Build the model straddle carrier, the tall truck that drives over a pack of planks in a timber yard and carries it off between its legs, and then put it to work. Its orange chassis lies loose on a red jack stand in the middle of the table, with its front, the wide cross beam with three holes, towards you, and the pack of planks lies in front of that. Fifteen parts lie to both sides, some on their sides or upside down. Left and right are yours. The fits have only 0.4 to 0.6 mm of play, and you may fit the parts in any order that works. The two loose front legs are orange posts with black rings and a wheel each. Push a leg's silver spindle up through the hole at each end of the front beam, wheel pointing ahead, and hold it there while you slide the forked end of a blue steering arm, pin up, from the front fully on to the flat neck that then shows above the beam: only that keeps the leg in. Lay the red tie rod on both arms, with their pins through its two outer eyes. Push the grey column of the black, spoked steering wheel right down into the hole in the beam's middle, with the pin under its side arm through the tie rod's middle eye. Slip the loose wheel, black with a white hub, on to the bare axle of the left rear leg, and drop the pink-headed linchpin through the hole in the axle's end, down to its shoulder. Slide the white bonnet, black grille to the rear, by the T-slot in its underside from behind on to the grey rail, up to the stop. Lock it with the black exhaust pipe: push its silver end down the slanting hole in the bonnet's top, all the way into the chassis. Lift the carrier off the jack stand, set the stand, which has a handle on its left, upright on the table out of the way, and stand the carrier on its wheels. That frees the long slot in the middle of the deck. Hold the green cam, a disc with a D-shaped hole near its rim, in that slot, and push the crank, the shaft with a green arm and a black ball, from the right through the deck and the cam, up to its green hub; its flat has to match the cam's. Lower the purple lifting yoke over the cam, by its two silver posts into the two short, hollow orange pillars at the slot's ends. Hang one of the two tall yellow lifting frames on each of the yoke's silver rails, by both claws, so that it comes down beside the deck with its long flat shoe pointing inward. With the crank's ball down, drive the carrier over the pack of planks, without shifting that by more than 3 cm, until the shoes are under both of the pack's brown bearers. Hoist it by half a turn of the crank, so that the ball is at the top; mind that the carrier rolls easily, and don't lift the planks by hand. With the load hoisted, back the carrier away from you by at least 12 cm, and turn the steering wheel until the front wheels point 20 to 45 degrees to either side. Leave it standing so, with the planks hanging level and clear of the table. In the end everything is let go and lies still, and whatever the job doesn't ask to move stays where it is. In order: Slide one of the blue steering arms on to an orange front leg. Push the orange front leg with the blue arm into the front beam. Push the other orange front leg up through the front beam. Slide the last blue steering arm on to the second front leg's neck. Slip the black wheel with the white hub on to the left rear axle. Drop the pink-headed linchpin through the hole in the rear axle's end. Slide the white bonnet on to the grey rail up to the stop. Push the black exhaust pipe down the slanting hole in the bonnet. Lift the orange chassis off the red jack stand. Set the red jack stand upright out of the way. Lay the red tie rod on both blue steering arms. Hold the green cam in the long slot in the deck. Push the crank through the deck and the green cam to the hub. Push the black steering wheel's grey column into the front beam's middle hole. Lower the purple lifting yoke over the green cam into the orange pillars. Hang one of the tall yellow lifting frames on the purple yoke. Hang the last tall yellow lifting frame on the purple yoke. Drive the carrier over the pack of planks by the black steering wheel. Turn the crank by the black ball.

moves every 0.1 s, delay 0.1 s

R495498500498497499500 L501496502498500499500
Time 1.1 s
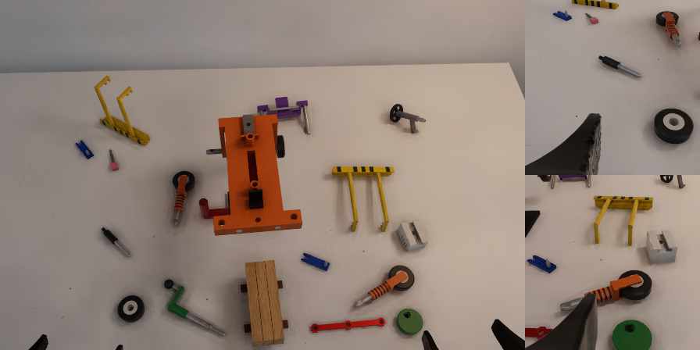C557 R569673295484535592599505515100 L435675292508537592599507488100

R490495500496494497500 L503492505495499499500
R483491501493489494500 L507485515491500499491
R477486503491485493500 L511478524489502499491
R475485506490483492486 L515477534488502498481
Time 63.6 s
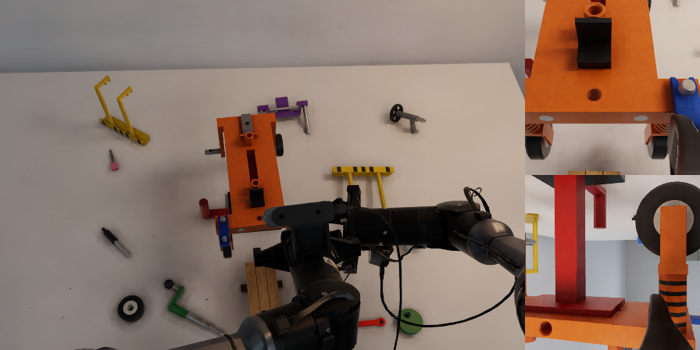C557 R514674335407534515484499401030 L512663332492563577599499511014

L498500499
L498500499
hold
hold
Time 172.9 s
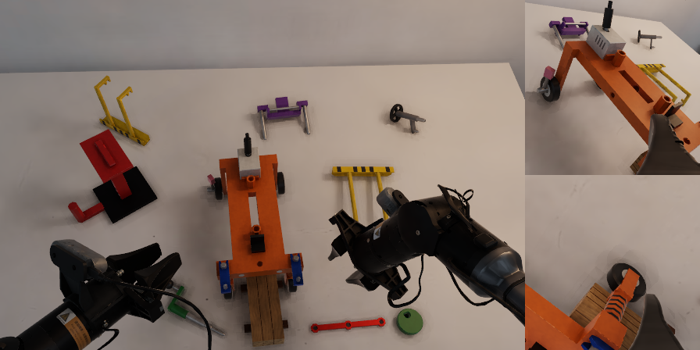C557 R530678320469594513559530425035 L466653317563528573577462449034

R506518486484516512500 L498501501
R504517486484516513500
R503517486484516513500
R502518485483516513500
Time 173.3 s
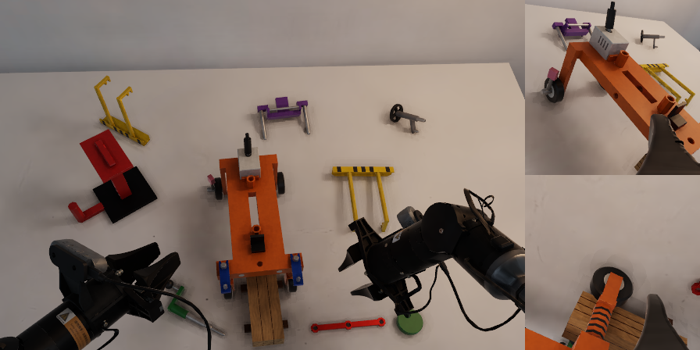C557 R533682316459591506541525412033 L466653317562528573578463449034

R502520482482517512500
R501520482483516511500
R500515486487512508500
R500513488489509506500
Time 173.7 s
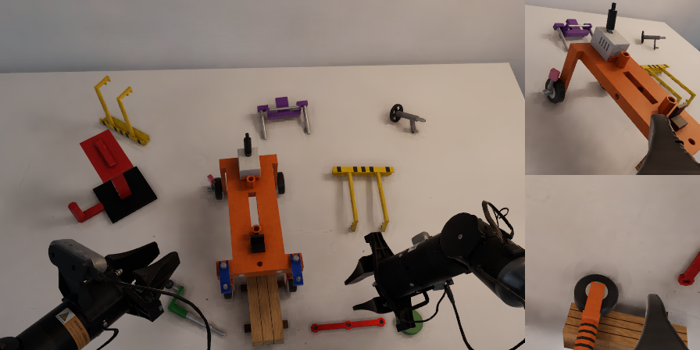C557 R535687311449586501523514404033 L466653317562528574578463449034

R500512488491507504500
R500512488491507504500
R499511488492506504500
R500510490493506503500
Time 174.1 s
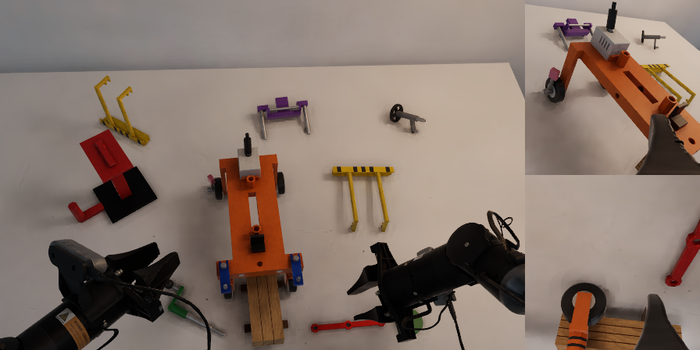C557 R536689308446584498516508402033 L466654317562528574578463449034

R500510491493506503500
R500509492493506503500
R500508494494505503500
R499507496495504502500
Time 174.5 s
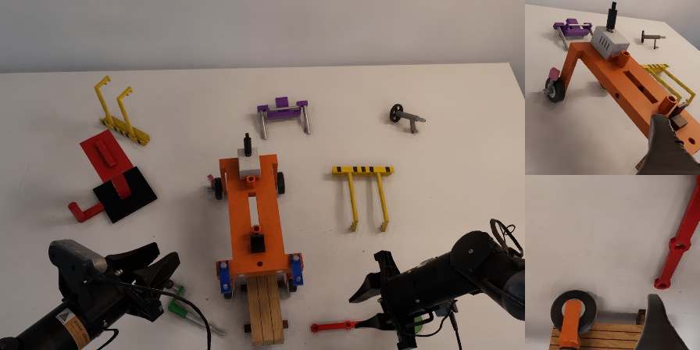C557 R536691306444583497511504401033 L466654317562528574578463449034

R499506497496503501500
R498505497496502501500
R498505498496502501500
R498505498496503501500
R498505497496503501500
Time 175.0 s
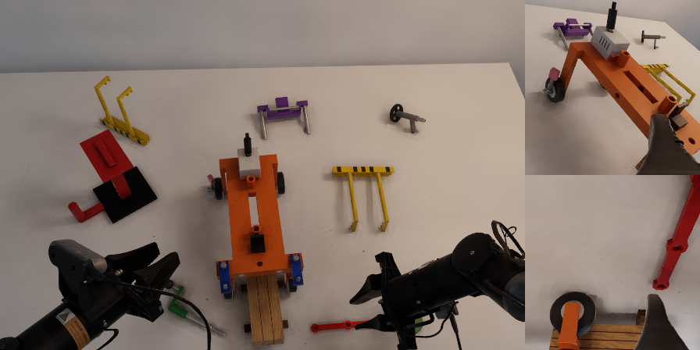C557 R536691305444583497510503401033 L466654317562528574578463449034

R499504498497502501500
R499503499
hold
hold
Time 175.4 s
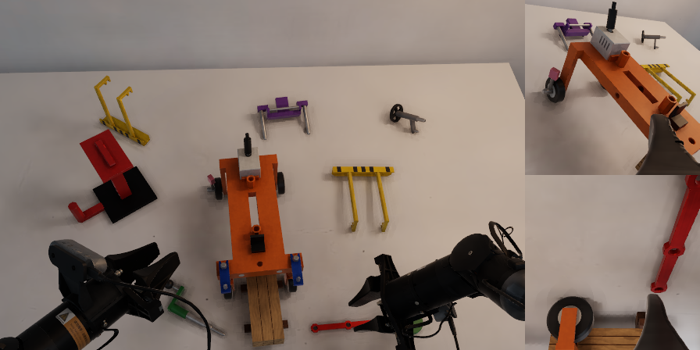C557 R536692305443582495509500400033 L466654317562528574578463449035

hold
hold
R495508500
R491515500
R491514500
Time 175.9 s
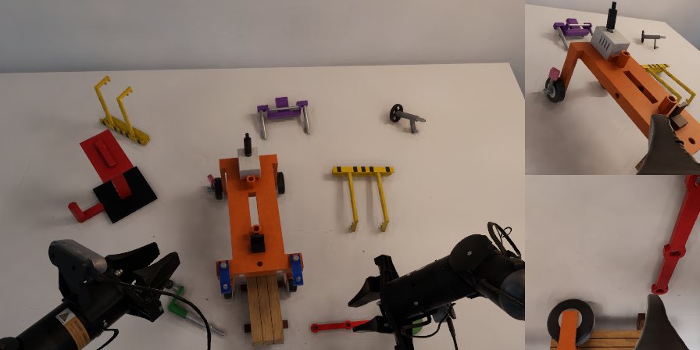C557 R535694305443582495508499400033 L466654317562528574578463449035

R490514500
R491513500
R491512500
R494508501
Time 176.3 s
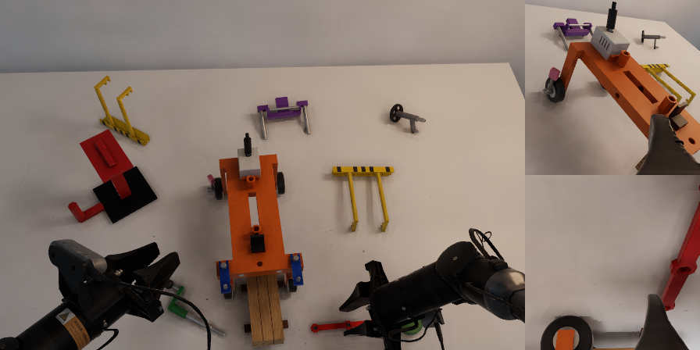C557 R532698304443582495507499400033 L466654317562528574578463449035

R494507501
R495507500
R494507499
R495506499
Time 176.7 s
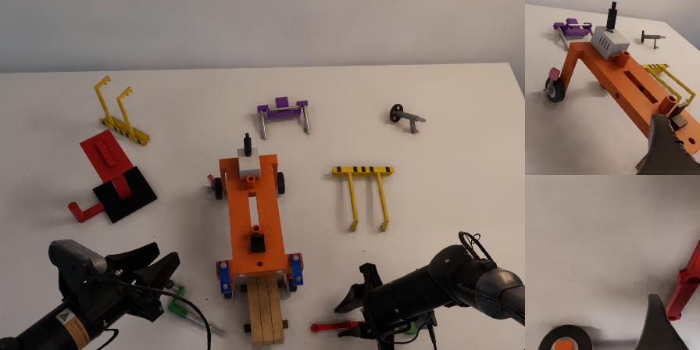C557 R531701305443582495507499400033 L466654317562528574578463449035

R495506500
R495506500
R496504500501499500489
R497503500501499500489
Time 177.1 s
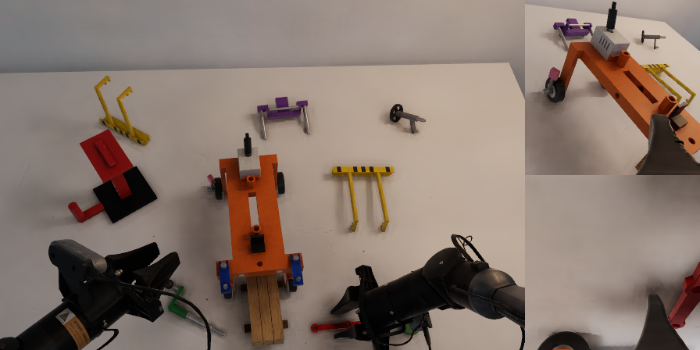C557 R529702305443582496506499400031 L466654317562528574578463449035

R499503499501499500495
R499502498
R500502497
R500503497
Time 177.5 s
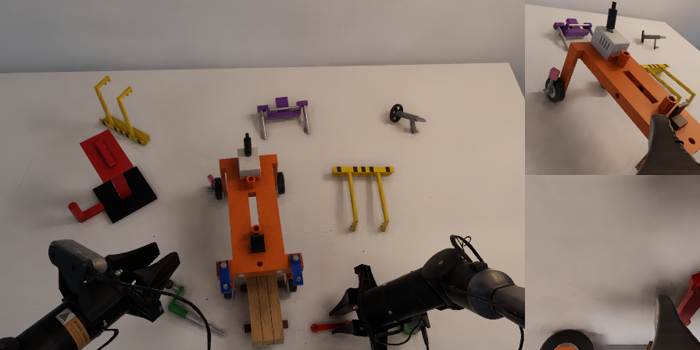C557 R529702305442581496506500400023 L466654317562528574578463449035

R500502498500498499494
R500502498500498499493
R501502498
R501502500
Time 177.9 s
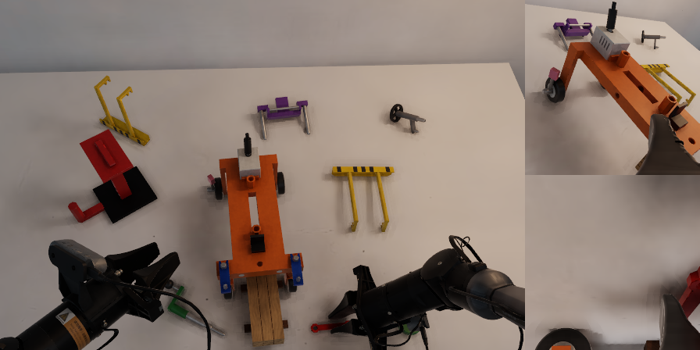C557 R528702305442581496507500400017 L466654317562528574578463449035

R501502500
R501502500
R501502500500500499483
R501502500500500499483
R502501501500500499493
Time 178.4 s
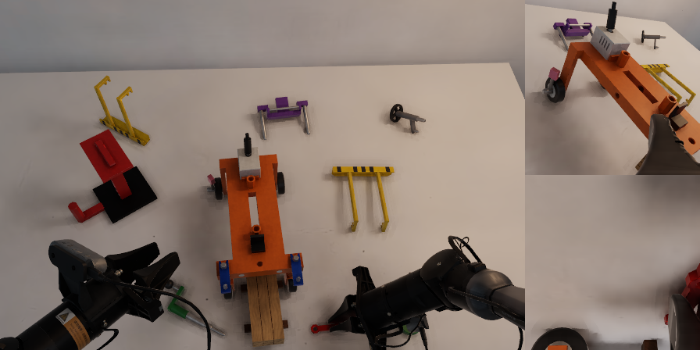C557 R528702304442581495507499400008 L466654317562528574578463449035

R502501501500500499493
R501501501500500499493
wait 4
R501491500
R500481500
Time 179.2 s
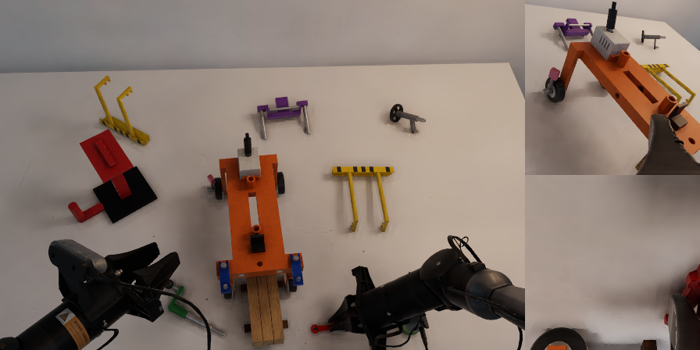C557 R528702304442582495508499400008 L466654317562528574578463449035

R496468502502504502493
R491456507504508505493
R483442506503513509493
R478434500499516512493
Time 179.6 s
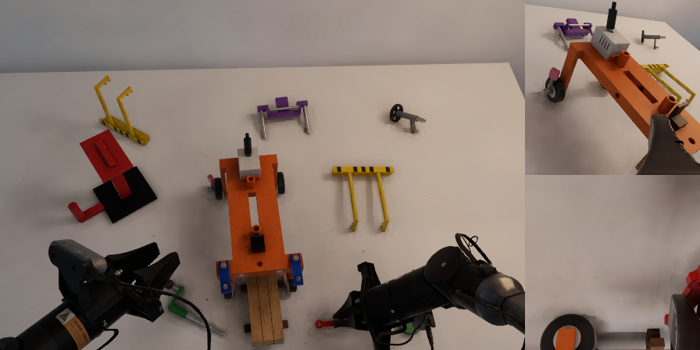C557 R529696305444583500502501400008 L466654317562528574578463449035

R472435495495512511493
R468440493492507509493
R461442500496499506493
R456441506500493505493
